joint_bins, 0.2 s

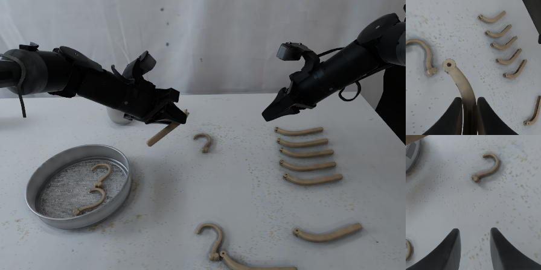R joints 0 120 -97 44 67 -63, 464 -167 158, 20 63 -75, 74 -60 -30, 28. L joints -17 119 -91 -61 49 43, 463 29 149, 27 -73 -63, -47 -67 58, 12. Camera 2 -16 485, 77 -1 -64, -2 -100 -1

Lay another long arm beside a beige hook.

119 144 114 93 129 82 76 123 142 121 153 118 174 0
